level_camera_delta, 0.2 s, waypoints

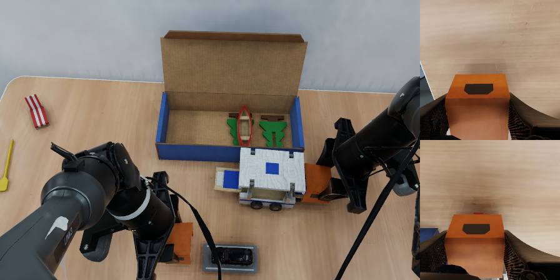R 200 602 319, -32 95 2, -6 0 -100, 53. L -61 606 215, 30 95 -3, 5 1 100, 53. Camera 655, 0 83 56, 100 0 0

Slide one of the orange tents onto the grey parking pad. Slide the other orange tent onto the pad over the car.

R499500500499500500459 L504506488501499499459
